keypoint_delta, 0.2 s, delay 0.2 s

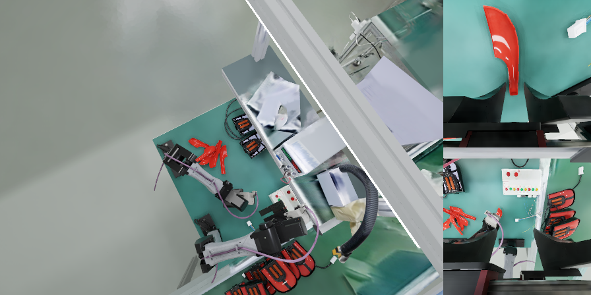R 215 946 -78, 40 89 23, 49 1 -87, 87. L 49 1230 1, 31 94 -15, -4 -14 -99, 42. Camera 1252, 0 97 23, 100 0 0

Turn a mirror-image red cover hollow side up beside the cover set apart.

R500500500 L499479506500499495500501504
